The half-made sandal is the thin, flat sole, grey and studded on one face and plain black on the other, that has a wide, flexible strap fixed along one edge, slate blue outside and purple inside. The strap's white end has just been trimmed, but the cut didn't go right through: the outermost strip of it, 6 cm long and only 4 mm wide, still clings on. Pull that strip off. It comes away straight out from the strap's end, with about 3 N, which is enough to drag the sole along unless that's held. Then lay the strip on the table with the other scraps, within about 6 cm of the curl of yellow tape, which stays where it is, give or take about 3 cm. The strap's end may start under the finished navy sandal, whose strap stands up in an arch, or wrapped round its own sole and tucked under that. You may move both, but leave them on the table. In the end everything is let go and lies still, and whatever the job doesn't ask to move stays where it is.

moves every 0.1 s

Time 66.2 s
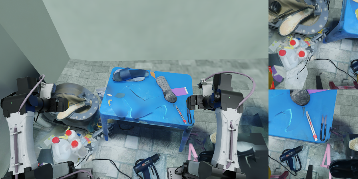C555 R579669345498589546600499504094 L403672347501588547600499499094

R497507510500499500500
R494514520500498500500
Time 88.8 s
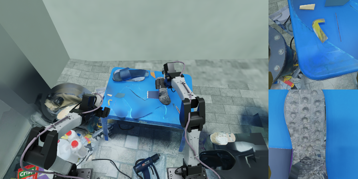C555 R552720412500589546600497507094 L445729374522577560593503463093

R492470505508499503500 L516453514512504494500
R493482504505500503500 L515452515513504494500
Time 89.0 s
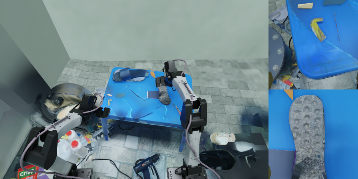C555 R552715412499586550600497507094 L445728374523577560593502462093

R494495503 L514452516513503494500
R496501502 L513459512512503495500
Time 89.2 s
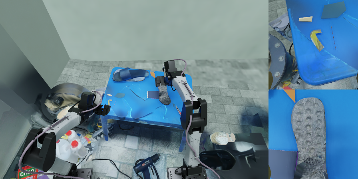C555 R552714412499586551600497507094 L447721377526572565592502461093

R497501502 L509475507507502497500
R498501503 L505491503503501499500
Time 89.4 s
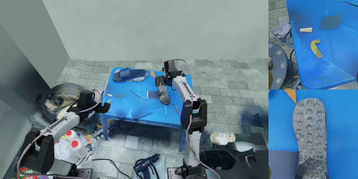C555 R551714413498586551600498507094 L447717378527569567592502461093

R499501502 L504499501
R499501502 L503500500
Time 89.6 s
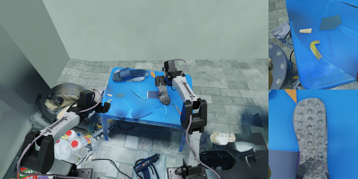C555 R551714413498586551600498507094 L448717378528569567592502461093

R500501502 L502500500
R500501502
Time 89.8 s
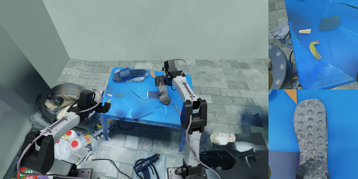C555 R551713413498586552600499507094 L448717378528568567592502460093

R500502501
R500504500
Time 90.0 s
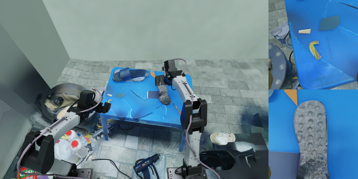C555 R551713413498585552600499507094 L448717378528568567592502460093

R500505500
R500505500
R500505499
R500505499
R500505499
R500505499
R500505499
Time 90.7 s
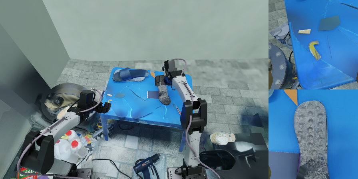C555 R551713413498585552600499507094 L448717378528568567592502460094

R500504499
R500503500
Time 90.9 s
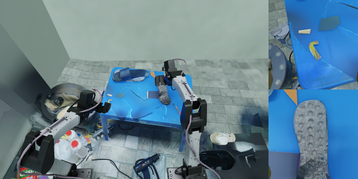C555 R551714413498585552600499507094 L448717378528568567592502460094

R501502500
hold
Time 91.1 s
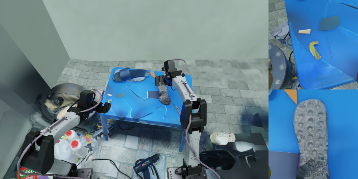C555 R551714413498586552600499507094 L448717378528568567592502460094

hold
hold
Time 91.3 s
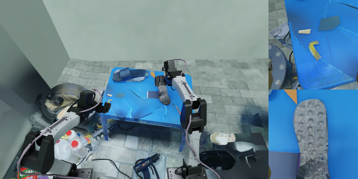C555 R551714413498586552600499507094 L448717378528568567592502460094

done
